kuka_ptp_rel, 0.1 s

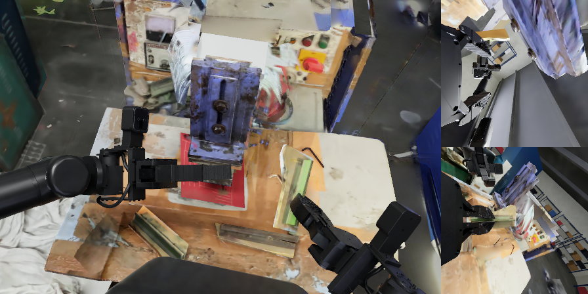R joints -29 -82 65 -148 -94 -21 -35, 417 -131 184, 82 43 -37, 17 -81 -57, 6. L joints -57 54 -78 -97 112 18 -65, 389 24 281, -10 -89 44, -58 41 71, 97. Camera 3 1 855, 61 4 -79, 15 -99 6

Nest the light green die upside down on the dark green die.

R: PTP_REL {A1 2.03, A2 1.40, A3 1.39, A4 0.24, A5 3.63, A6 -3.73, A7 2.21}
R: GRIP(0.0)
L: PTP_REL {A1 0.12, A2 0.01, A3 0.06, A4 -0.08, A5 0.02, A6 -0.23, A7 0.03}
L: GRIP(98.2)
